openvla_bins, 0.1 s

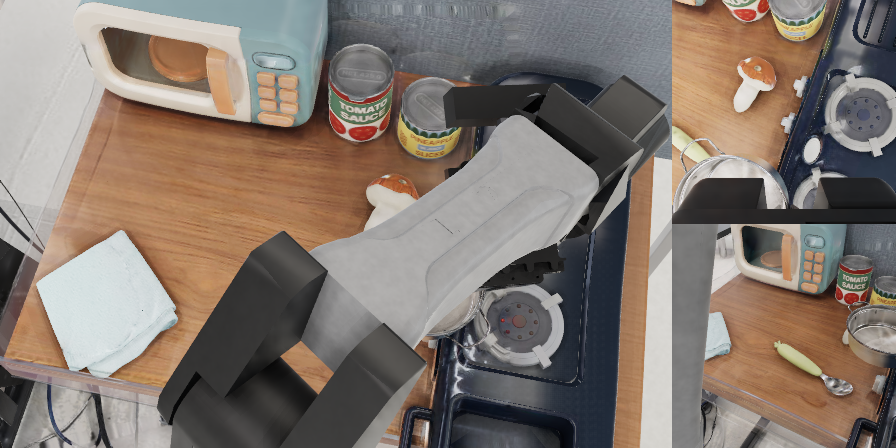R 122 52 778, -17 14 98, 98 -6 18, 7. Camera 822, 0 -44 -90

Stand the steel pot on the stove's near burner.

139 130 127 128 130 132 0
